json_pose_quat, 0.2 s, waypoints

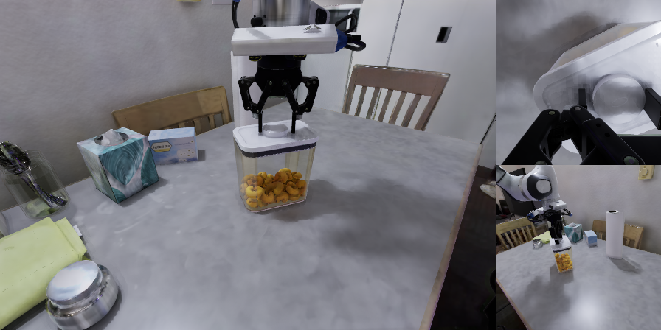R 639 76 172, 0 -1 -100, 83 56 0, 60. Camera 372 433 357, 60 -61 -52, -73 -69 -3
{"arm": {"position": [0.639, 0.076, 0.172], "rotation": [0.002, 0.468, 0.884, -0.002], "gripper": 0.060}}

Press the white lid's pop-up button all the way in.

{"arm": {"position": [0.640, 0.076, 0.174], "rotation": [0.001, 0.466, 0.885, -0.001], "gripper": 0.061}}
